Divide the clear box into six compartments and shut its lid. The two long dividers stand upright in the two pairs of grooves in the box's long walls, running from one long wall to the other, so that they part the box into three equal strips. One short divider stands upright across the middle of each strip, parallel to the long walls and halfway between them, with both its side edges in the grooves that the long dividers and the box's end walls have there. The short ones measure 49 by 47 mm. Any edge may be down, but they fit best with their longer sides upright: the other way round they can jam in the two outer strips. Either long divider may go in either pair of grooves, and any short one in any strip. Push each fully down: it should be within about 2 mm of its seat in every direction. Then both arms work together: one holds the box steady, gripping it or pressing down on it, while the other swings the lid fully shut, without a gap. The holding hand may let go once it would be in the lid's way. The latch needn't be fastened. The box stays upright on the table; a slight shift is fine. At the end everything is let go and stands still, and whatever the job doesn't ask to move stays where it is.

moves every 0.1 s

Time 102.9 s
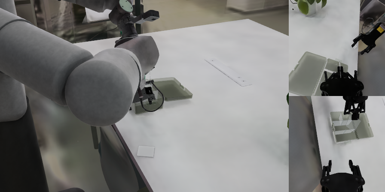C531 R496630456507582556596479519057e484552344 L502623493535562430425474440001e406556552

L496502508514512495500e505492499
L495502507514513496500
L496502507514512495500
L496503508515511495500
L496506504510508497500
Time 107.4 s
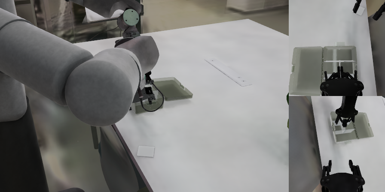C531 R496630456507582556596479519057e484552344 L499644497520587455409500460001e417554547

hold
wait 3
L500501499500500500514
L500501499500500500514
L499501499500500500510
hold
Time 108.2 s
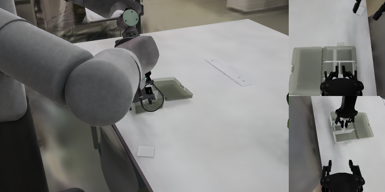C531 R496630456507582556596479519057e483552344 L499644497520587455409500460013e416554548

hold
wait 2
R502507487497504502500 L499489503
R504513473494508505500 L499479505
R505513472494509505500 L501476505
R504513473495508504500 L506474493498498501507
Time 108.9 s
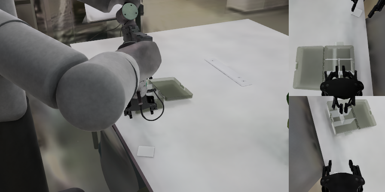C531 R498634448507586550598486511057e481552341 L498638498519587455409499459014e415551548

R504514471495508505500 L509472482496495504507
R504515470494508505500 L512471477496496505505
R505516470493509505500 L513470478496496505500
R504517470494509505500 L514470479496495505500
R505516472495508504500e491505491 L513472481497496504500
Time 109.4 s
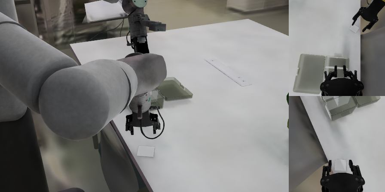C531 R500641434506591541600495498057e478552336 L503625488515586451414486451020e421548545

R503511481496505503500e494505494 L509482488498498502500
R501511489497503502500 L507485490498498501500
R501513491498503502500 L506485491498497502500
R501513492498503502500 L507484490498498502500
R500511493 L506487492
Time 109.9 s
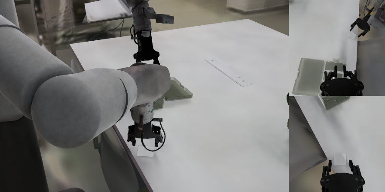C531 R501646428505593537600498492057e476553334 L505618483513585449416481448020e424546543

R500509495499501501500 L505489493499499501500
R500508496 L504491494499498501500
R500506497499501501500 L504492495
R499506497 L504493496499499501500
R499506498498501501500 L504492496
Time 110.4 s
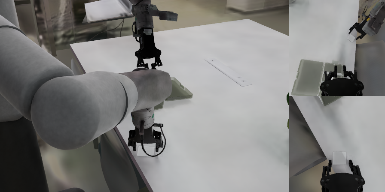C531 R501649426504593535599499490057e476554334 L506615481512585448418479447020e426545541

R499506497 L504492496
R499504499 L503493496499499500500
R500503499 L502495497
R500502499 L502497499
L502498500
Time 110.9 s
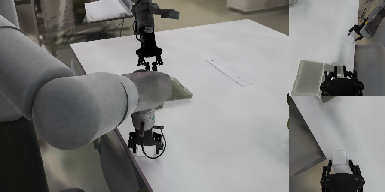C531 R501650425504594534599499489057e476554335 L507614480512584447419478446020e427545541

L502498500
L501498499
L501498499
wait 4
R499502500
R499504500
R499506500
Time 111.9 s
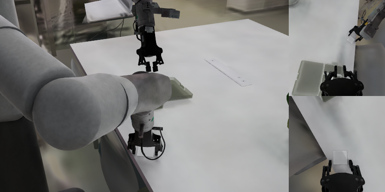C531 R501651425504594534599499490057e476555335 L507614480512584447419478446020e427545541

R500506500
R500506500
R501505500
R500503500500501500495
R500501500500501500495
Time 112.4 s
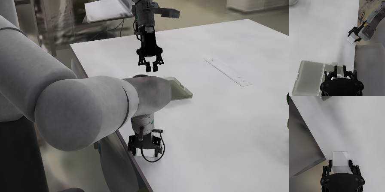C531 R501653426504594535599500489055e477556336 L507613480512584447419478446020e427545541

R500501499500500500495
R501502499499500500495
R501502498499500500495
R500502498499500500495
R500502498499500500495
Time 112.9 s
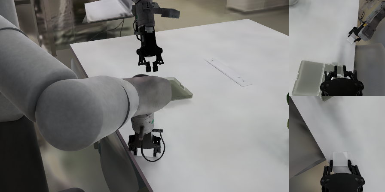C531 R501653426504594535599500490049e477556336 L507613480512584447419478446020e427545541

R500502498499500500495
R500502497500501500495
R500502497500501500495
R500502497499500500495
R500502497499500500509
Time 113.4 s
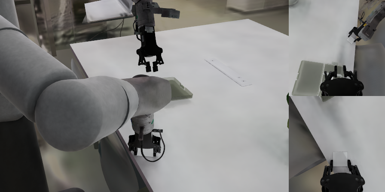C531 R501653426504594535599500489047e477556336 L507613480512584447419478446020e427545541

R500502497
R500502497
R500502497
R500502497
R500502497
R500502497
R500502497
R500502497
R500502497
R500502497
R500502497
R500502497
R500492497
R500482497
R502475502500499498500
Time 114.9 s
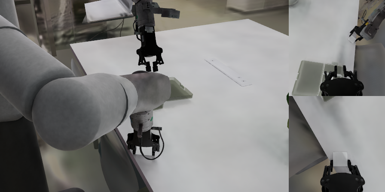C531 R500650425504594534599500490048e476555335 L507613480512584447419478446020e427545541

R505473506501498495500
R504480509502497493500
R505486510502496491500
R503490510502496491500
R502490511502496491500
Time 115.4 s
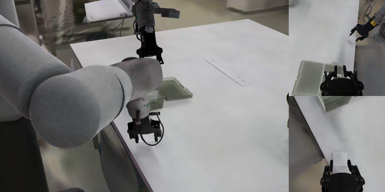C531 R502642430514592537599486495048e476553334 L507613480512584447419478446020e427545541

R502492510502495491500
R501493510501495492500
R500493511501495492500
R500493512502495492500
R501493512502495492500
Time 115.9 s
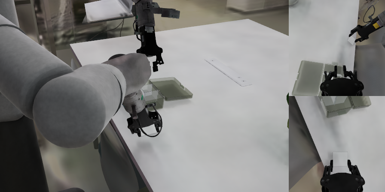C531 R503639434525588540596471503048e476553335 L507613480512584447419478446020e427545541

R501494512502495491500
R500494512502495491500
R499495511502495492500
R499495512502496492500
R500495512501496492500
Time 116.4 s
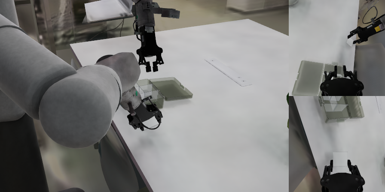C531 R504636440536582545589456509048e477554336 L507613480512584447419478446020e427545541

R499495512501495492500
R500495511502495492500
R500495511502495492500
R500495511501495492500
R500495512501495492500
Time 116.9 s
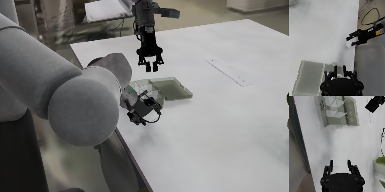C531 R505634445544575550580442516048e479556338 L507613480512584447419478446020e427545541

R500495512502495492500
R500495511502495492500
R500496511501496492500
R500496512501496492500
R500496512502495492500
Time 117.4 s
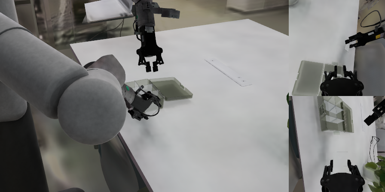C531 R506631451550566556569430520048e480558341 L507613480512584447419478446020e427545541

R501496511502495492500e500507503
R501496510501495492500
R501497510501496492500
R502496510501496491500
R501496511501496492500
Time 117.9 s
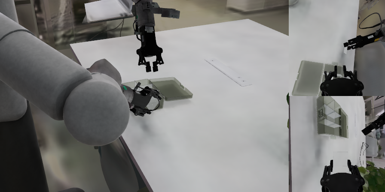C531 R507629456555556562555420523048e481560344 L507613480512584447419478446020e427545541

R501496511502496492500
R502495511502495491500
R501497510501495492500
R502496511501496492500
R502494512502496491500
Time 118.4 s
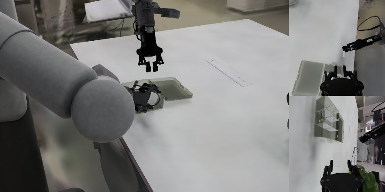C531 R508627461558545568540412525048e483561347 L507613480512584447419478446020e427545541

R502494511502495491500
R502496510501495492500
R503495511501496491500
R502494512502496491500
R501497507501497495500
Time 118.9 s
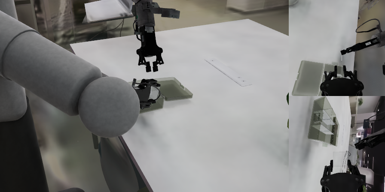C531 R508625466558535573525406525048e484563351 L507613480512584447419478446020e427545541

R501498506501498496500
R502496507501497494500
R502496508501497494500
R502497504500499497500
R501496505501499497500
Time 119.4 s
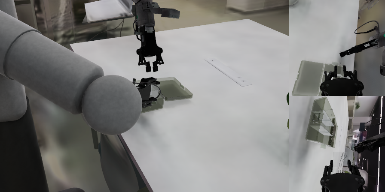C531 R509624468558530576517405525048e485563353 L507613480512584447419478446020e427545541

R501496506501498496500e499504501
R501497506501497496500
R502498505501498496500
R502498503
hold
